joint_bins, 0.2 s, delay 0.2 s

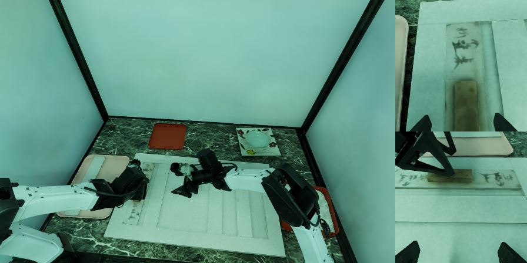R joints 50 128 81 9 -36 -24, 305 81 73, -1 87 -49, 100 0 -2, 80. L joints -42 82 36 -12 -26 -32, 283 243 63, 64 1 -77, -3 -100 -3, 65. Camera -111 -31 817, 69 5 -72, 8 -100 1

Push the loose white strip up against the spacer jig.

129 134 131 131 130 129 215 128 128 127 130 128 129 146
